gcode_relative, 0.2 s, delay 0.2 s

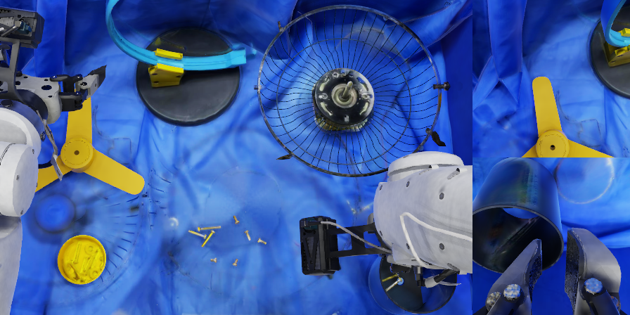R 309 -203 160, 3 -5 -100, 100 1 3, 16. L 553 237 207, 79 -12 -61, -16 -99 -1, 120. Camera 186 4 1022, 27 -1 -96, -3 -100 0

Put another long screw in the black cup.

T1 G91 G1 X21.6 Y56.3 Z-28.6 A0.0 B-0.6 C1.3 S16.5
